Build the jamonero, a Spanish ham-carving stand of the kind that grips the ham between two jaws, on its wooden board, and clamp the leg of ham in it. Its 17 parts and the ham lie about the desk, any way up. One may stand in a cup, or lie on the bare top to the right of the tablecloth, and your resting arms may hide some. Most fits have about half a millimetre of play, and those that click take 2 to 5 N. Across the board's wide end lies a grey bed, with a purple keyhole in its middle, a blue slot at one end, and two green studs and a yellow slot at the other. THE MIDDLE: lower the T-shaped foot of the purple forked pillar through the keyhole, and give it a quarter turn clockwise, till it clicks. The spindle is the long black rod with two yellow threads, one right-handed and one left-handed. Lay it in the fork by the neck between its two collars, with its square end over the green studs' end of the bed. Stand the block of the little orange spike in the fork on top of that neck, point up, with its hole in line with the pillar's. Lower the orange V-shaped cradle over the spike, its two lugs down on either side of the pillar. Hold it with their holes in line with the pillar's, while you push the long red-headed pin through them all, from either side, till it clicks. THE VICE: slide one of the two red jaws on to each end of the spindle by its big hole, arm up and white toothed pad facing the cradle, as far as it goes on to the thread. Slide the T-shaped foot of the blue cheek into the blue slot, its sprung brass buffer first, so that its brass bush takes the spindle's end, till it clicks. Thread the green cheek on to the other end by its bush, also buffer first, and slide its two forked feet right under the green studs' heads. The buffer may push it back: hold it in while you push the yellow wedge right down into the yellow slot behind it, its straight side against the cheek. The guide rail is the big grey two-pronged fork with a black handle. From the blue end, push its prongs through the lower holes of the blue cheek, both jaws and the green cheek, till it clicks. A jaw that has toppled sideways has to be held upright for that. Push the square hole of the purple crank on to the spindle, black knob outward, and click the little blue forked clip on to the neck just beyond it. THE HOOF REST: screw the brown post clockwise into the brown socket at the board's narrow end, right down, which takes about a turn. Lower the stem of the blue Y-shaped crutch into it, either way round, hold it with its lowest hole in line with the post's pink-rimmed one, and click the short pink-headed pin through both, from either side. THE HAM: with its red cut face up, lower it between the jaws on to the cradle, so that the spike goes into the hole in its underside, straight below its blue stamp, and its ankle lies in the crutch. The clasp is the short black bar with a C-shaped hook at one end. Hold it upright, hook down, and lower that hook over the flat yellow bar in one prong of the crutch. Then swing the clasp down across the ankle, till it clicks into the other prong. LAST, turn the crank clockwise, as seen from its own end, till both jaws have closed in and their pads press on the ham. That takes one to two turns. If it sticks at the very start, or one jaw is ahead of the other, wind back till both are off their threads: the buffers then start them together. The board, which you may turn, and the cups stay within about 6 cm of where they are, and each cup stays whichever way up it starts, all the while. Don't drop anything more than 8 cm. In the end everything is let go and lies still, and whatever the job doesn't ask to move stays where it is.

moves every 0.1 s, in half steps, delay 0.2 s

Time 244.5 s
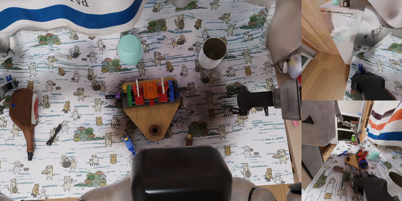C578 R556706291417555504495486599022e614658237 L374739315483587547594500534013e405657227

L500500500500500500488
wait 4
L506474500500496494490
L512448502503494486490
L535444504503486469490
L556456497500478453490
L577456498497478448490
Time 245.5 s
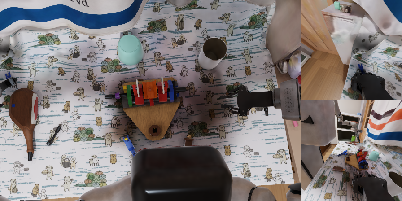C578 R556706291417555504495486599022e614658237 L377733316488587548592491538013e403655227

L581454493497478448490
L592452486493478449490
L596452481490478450490
L604454478486480450490
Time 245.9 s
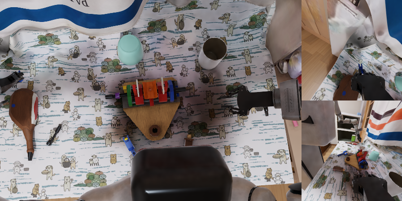C578 R556706291417555504495486599022e614658237 L392724315513588546575461553013e401653228

L607456475484480450490
L610458472482482451490
L615460469482482451490
L616468467477484451490e523530500
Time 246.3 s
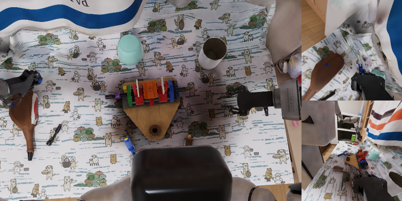C578 R556706291417555504495486599022e614658237 L410715311534584543551445567013e401652228

L617474465475484451490e529536502
L620480469473486452490
L618486468470488453490
L613498468468490454490
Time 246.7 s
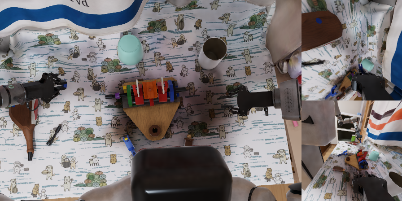C578 R556706291417555504495486599022e614658237 L434708305557574536520445581013e405657227

L613504470467490456490
L600514476467492461490
L588520481470494464490
L560530492481496476490
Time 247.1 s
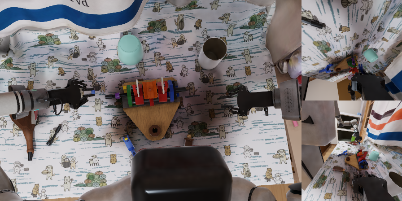C578 R556706291417555504495486599022e614658237 L456707300575560527496463593013e412664228

L540536502490500488490
L518522504495500496490
L508506501
hold
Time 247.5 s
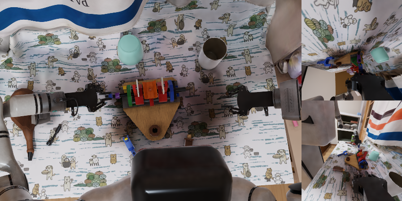C578 R556706291417555504495486599022e614658237 L469713298584549521488479597013e418668231

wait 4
L499506504
L498510506496498499490
L499508504
L501506503
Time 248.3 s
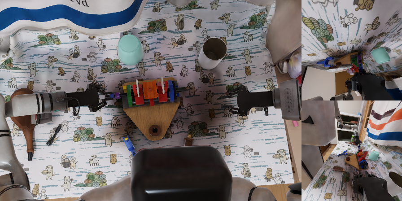C578 R556706291417555504495486599022e614658237 L470715298585549521488480597013e418668232

L501506503
L504504501
L504500501
L504500501
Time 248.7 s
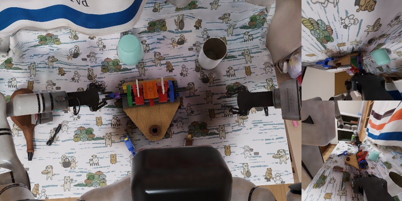C578 R556706291417555504495486599022e614658237 L470716298585549521487481597013e419668233

L504500501
L504500499
L504500499
L504500499
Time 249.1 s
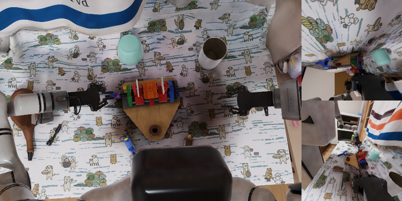C578 R556706291417555504495486599022e614658237 L470716299585549521487481597013e419668233

L504500499
L504498499
L504498499
hold
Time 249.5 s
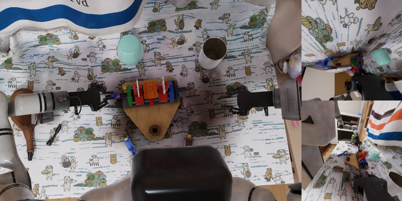C578 R556706291417555504495486599022e614658237 L470716299585549521487480597013e419668233

hold
L500500500
hold
hold
hold
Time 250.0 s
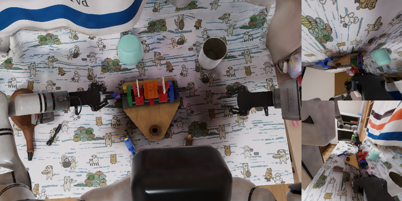C578 R556706291417555504495486599022e614658237 L471716299585549521487481597013e419668233

hold
L500500500
L500502500
L500504500
L499506502
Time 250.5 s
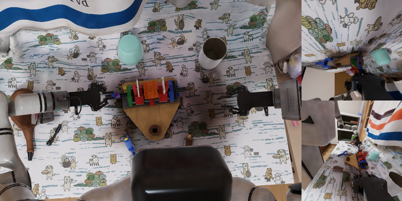C578 R556706291417555504495486599022e614658237 L471716299585549521487481597013e419668233

L499510502499500502490
L499514504
L500500500500500500490
hold
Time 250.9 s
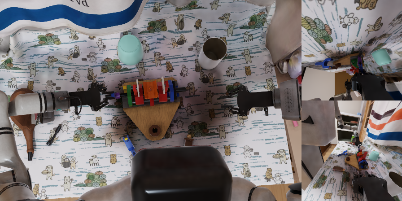C578 R556706291417555504495486599022e614658237 L471717299585548521487480597013e419668234

hold
hold
hold
hold
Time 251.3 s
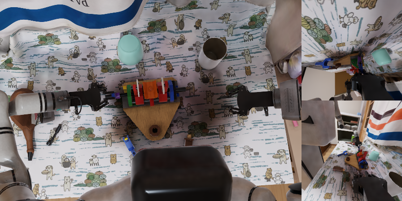C578 R556706291417555504495486599022e614658237 L471717299585548521487480597013e419668234

L500504500
L498504499
L498504499
L497504501
L496504501
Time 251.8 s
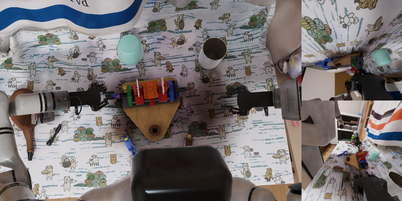C578 R556706291417555504495486599022e614658237 L471717299585548521487481597013e419668234

L496502501
L496502501
L497502501
hold
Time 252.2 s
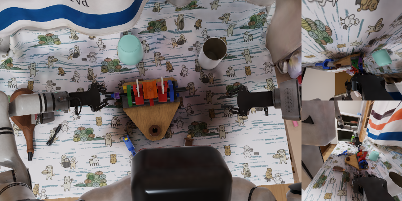C578 R556706291417555504495486599022e614658237 L470718299585548521487481597013e419668234

hold
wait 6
L497506501502500501490
L499512502505500504490
L499514504
